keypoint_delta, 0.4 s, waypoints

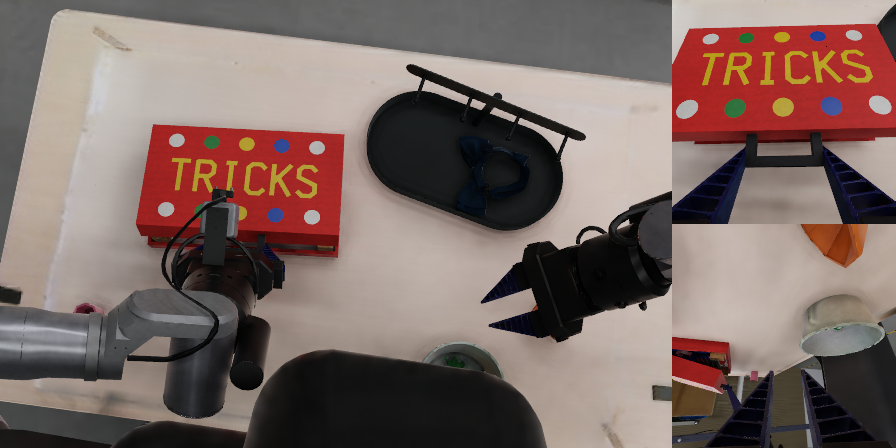R 207 1106 88, -61 78 -17, 29 1 -96, 31. L -135 1123 177, 3 82 57, 100 0 -5, 76. Camera 1222, 0 98 18, 100 0 0

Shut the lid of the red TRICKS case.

R500500500501500496499500505 L499524490493501500505500500
